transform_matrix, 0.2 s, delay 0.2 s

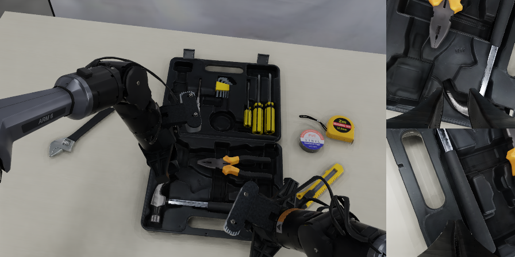R 218 -73 65, 33 33 -88, 92 -33 22, 0. L 298 90 96, -4 -31 -95, -94 -31 14, 23. Camera -7 -2 715, 52 9 -85, 17 -99 0
right matrix: 0.217 0.920 0.327 0.218 0.884 -0.327 0.333 -0.073 0.414 0.217 -0.884 0.065; gripper: 0.000
left matrix: 0.342 -0.939 -0.043 0.298 -0.899 -0.313 -0.306 0.090 0.274 0.143 -0.951 0.096; gripper: 0.023

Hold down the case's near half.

right matrix: 0.216 0.920 0.325 0.218 0.885 -0.326 0.333 -0.073 0.412 0.216 -0.885 0.064
left matrix: 0.196 -0.968 -0.157 0.273 -0.934 -0.135 -0.330 0.031 0.298 0.211 -0.931 0.095
